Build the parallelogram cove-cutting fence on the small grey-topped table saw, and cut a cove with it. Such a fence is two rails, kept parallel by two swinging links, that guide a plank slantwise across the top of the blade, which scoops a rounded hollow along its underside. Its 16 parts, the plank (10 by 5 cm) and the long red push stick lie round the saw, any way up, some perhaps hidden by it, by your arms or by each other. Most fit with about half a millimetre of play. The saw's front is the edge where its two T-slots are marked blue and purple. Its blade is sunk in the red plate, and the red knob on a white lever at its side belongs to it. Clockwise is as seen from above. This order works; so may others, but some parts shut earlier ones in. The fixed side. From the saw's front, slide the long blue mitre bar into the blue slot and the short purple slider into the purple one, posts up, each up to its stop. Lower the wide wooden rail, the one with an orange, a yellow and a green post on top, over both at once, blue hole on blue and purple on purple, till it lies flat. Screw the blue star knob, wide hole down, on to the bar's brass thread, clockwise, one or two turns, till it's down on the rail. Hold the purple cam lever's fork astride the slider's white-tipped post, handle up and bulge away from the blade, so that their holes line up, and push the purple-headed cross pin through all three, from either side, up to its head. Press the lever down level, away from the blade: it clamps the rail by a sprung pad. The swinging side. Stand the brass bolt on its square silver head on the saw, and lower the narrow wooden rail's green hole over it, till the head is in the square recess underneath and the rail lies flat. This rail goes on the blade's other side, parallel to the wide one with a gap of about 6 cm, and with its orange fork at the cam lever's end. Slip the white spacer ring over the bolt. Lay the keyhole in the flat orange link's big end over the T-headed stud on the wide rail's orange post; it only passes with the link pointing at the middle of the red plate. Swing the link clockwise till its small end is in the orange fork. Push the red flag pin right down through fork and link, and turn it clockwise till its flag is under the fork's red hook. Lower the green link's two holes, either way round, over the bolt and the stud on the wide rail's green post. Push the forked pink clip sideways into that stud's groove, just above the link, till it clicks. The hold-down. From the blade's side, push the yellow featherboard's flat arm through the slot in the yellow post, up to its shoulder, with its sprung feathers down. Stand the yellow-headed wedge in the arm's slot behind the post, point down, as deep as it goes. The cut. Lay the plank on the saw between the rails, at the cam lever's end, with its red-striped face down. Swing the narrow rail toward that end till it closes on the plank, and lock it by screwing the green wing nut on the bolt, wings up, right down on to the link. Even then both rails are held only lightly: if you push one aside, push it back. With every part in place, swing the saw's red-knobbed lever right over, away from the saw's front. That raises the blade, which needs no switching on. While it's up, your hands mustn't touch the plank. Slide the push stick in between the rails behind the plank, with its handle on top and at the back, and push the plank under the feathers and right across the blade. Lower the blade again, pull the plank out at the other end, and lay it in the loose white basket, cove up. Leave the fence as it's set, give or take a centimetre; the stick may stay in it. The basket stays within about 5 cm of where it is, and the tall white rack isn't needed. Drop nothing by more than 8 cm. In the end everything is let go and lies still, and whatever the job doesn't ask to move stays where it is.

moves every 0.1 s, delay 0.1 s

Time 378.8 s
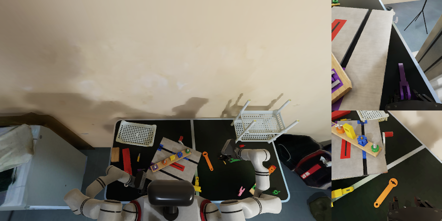C559 R588796343468590529552491585042e615739270 L474828292550585486474499404035e400741266

L503504500
L501501500501500500465
L500500500501500500465
L500500499500500500478
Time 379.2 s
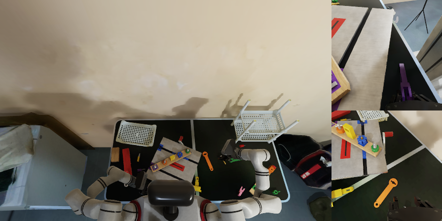C559 R588796343468590529552491585042e615739270 L475830292550585486474500404023e400742265

L500500500500500500479
L500500500500500500479
L500500500500500500479
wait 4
L500488500
L500477500
R496499500501503507500 L499468500503500496490
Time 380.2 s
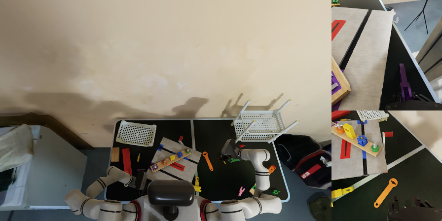C559 R588796343468590529552491585042e615739269 L475827292550585486474500403022e399741264

R492498500501506514500 L497465498506498492490
R485497499500507517500 L497465500507496490490
R477494499500506518500 L499466503507496489490
R470492499499506518494 L503467511507496489490
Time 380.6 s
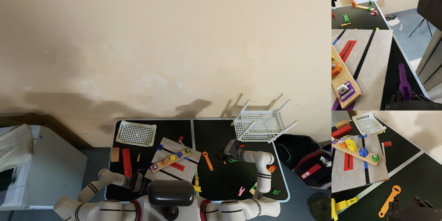C559 R583795343454583533559501581042e614742267 L475813292560580495477511403022e394734256

R467492498498506517494 L506469516507495489490
R465491499499504515493 L509473522507495490490e503503485
R465491499499504514500 L510476524506496491490
R465491500499504513495 L513479527507497491490
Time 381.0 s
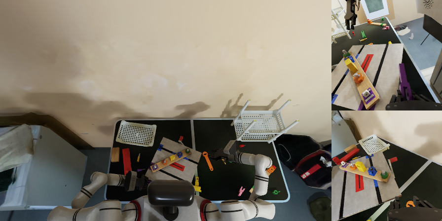C559 R570791343439571535563517576036e610747265 L477801300571570507485525404022e393733249

R466492500499503513500 L513483529506497491490
R466492501498503513495 L514486531506496491490
R466492501498503512500 L515487532506496492490
R465492501498502512495 L516489532506497492490
